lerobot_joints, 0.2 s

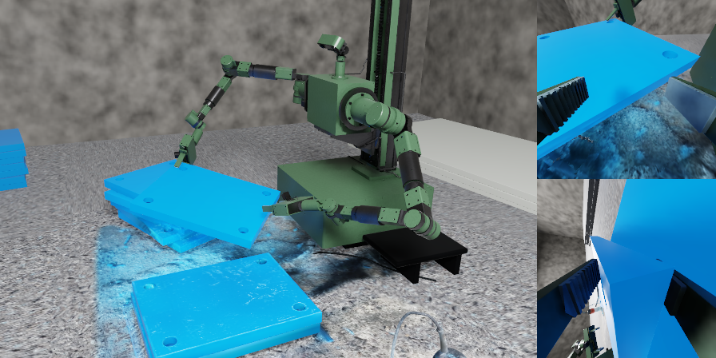R joints 5 51 -46 -76 41 -20 133, 632 -325 266, 55 67 -50, -15 -51 -85, 57. L joints 65 41 -13 -117 18 6 -51, 336 132 224, 41 -86 -31, -91 -41 -7, 86. Camera 938 1742 965, -32 -88 -34, -94 34 0
{"right_j1.pos": 5.2, "right_j2.pos": 51.4, "right_j3.pos": -46.1, "right_j4.pos": -76.1, "right_j5.pos": 40.8, "right_j6.pos": -19.7, "right_j7.pos": 132.5, "right_grip.pos": 67, "left_j1.pos": 65.3, "left_j2.pos": 40.7, "left_j3.pos": -12.8, "left_j4.pos": -117.0, "left_j5.pos": 18.5, "left_j6.pos": 6.1, "left_j7.pos": -50.8, "left_grip.pos": 100}

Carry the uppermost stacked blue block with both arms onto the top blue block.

{"right_j1.pos": 6.1, "right_j2.pos": 52.3, "right_j3.pos": -47.7, "right_j4.pos": -76.3, "right_j5.pos": 40.9, "right_j6.pos": -18.9, "right_j7.pos": 134.1, "right_grip.pos": 21, "left_j1.pos": 65.8, "left_j2.pos": 39.8, "left_j3.pos": -14.0, "left_j4.pos": -118.5, "left_j5.pos": 14.7, "left_j6.pos": 8.9, "left_j7.pos": -54.8, "left_grip.pos": 100}
